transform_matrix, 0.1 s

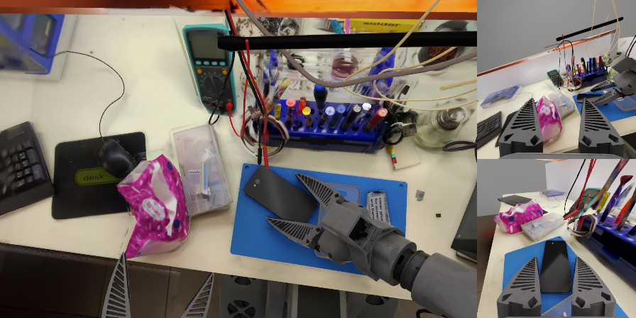R 504 87 22, 38 70 -61, 88 -47 0, 94. L 364 256 187, 93 -1 -36, -11 -95 -28, 119. Camera 434 102 660, 22 14 -97, 12 -99 -12
right matrix: 0.285 0.882 0.376 0.504 0.540 -0.471 0.697 0.087 0.792 0.004 -0.610 0.022; gripper: 0.094
left matrix: 0.338 -0.113 0.934 0.364 -0.299 -0.954 -0.007 0.256 0.892 -0.277 -0.356 0.187; gripper: 0.119

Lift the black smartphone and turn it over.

right matrix: 0.290 0.881 0.374 0.503 0.540 -0.473 0.696 0.087 0.790 0.000 -0.613 0.017
